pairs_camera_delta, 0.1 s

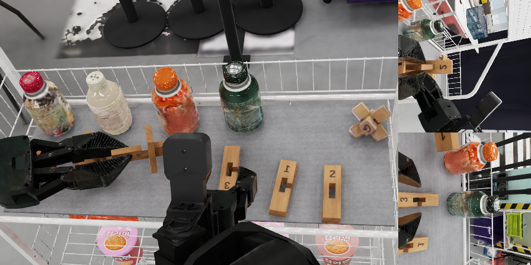R 37 59 788, 22 -33 92, 97 0 -23, 41. L -104 30 713, 98 -16 12, 19 84 -50, 8. Camera 733, -19 -58 -79

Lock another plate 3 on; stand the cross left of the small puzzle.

R: position x=+0 y=+1 z=+6 rotation rx=+0.0 ry=+0.1 rz=-0.2 grip=+1 | L: position x=+0 y=+1 z=-1 rotation rx=+0.9 ry=-0.4 rz=+0.2 grip=-8
